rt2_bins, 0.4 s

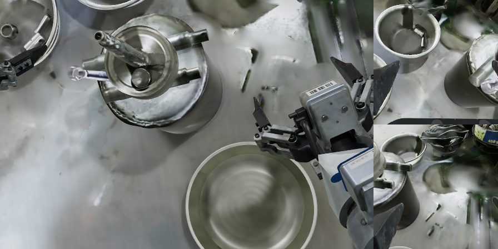R 412 -201 291, 70 37 -62, 46 -89 -1, 101. L 483 168 293, 60 -47 -65, -45 -87 22, 101. Camera 300 -194 880, 9 21 -97, 2 -98 -21

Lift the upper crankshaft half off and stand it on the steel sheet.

0 127 169 148 125 130 147 0 107 117 141 115 142 101 0
